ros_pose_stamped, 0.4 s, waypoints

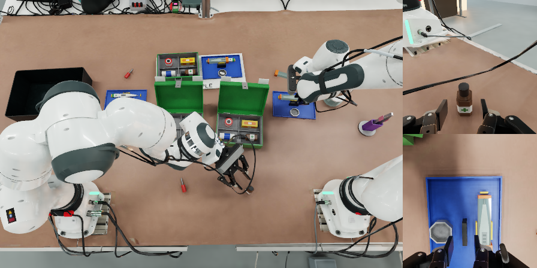R 424 -405 61, 0 0 -100, 100 -9 0, 33. L 49 -135 65, -60 -63 -50, -72 69 0, 50. Camera -99 25 1034, 35 1 -94, 0 -100 -1
right_pose: {position: {x: 0.4238, y: -0.4054, z: 0.0612}, orientation: {x: 0.738, y: 0.674, z: -0.002, w: 0.001}}
right_gripper: {position: 0.0333}
left_pose: {position: {x: 0.0488, y: -0.1353, z: 0.0646}, orientation: {x: 0.341, y: -0.794, z: 0.196, w: 0.463}}
left_gripper: {position: 0.0497}

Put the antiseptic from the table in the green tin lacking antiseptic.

right_pose: {position: {x: 0.4238, y: -0.4053, z: 0.0612}, orientation: {x: 0.738, y: 0.674, z: -0.002, w: 0.001}}
right_gripper: {position: 0.0340}
left_pose: {position: {x: 0.0292, y: -0.1586, z: 0.0329}, orientation: {x: 0.341, y: -0.798, z: 0.196, w: 0.457}}
left_gripper: {position: 0.0501}
